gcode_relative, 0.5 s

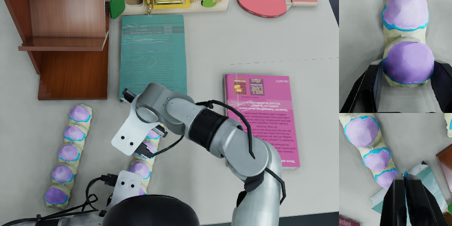R 353 18 105, 23 21 -95, 49 82 30, 3. L 214 33 12, 62 -19 -76, -30 -95 0, 45. Camera 17 -2 854, 42 -5 -91, -3 -100 5

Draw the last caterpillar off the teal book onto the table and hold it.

T1 G91 G1 X-16.2 Y-32.6 Z0.3 A-8.1 B0.4 C18.4 S0.0
T2 G91 G1 X0.0 Y0.0 Z0.0 A0.0 B0.0 C0.0 S39.6
